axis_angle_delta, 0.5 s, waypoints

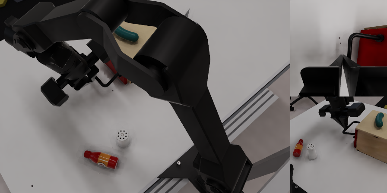R 383 66 47, 7 -30 -95, 1 -95 30, 0. Camera 52 168 577, 34 -30 -89, -64 -77 1

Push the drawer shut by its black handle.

position: -0.1 -1.5 0.1; rotation: -0.88 -0.33 -0.33 1.0; gripper: 0.0
